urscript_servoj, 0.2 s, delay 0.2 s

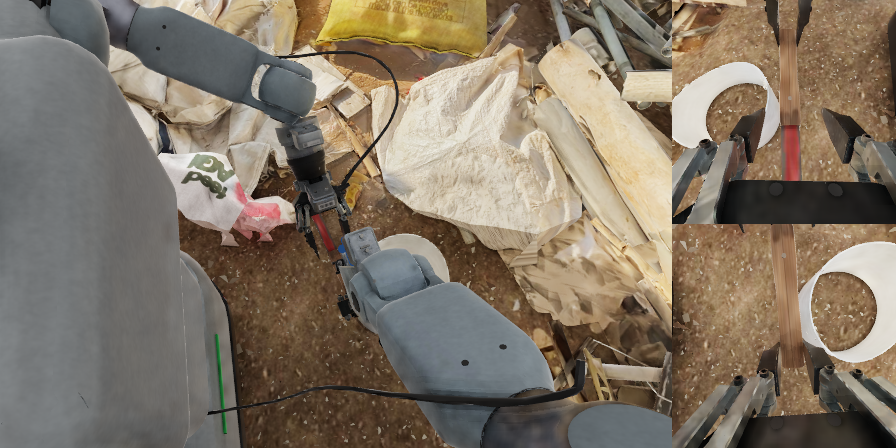R joints 27 83 -103 101 78 -31 0, 290 88 192, -4 27 -96, 99 16 0, 23. L joints 88 -30 -21 -106 -11 3 53, 267 196 207, 12 -68 -72, -99 -17 0, 57. Camera 196 -173 1008, 10 46 -88, 98 -21 0
servoj([0.4699, 1.4467, -1.8043, 1.7715, 1.3589, -0.5455, -0.0037]) # right
rq_move(197) # right
servoj([1.5293, -0.5259, -0.3730, -1.8514, -0.1928, 0.0567, 0.9261]) # left
rq_move(113) # left

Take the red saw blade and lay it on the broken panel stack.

rq_move(255) # right
servoj([1.4838, -0.5591, -0.3254, -1.8270, -0.1525, 0.0524, 0.9251]) # left
rq_move(115) # left
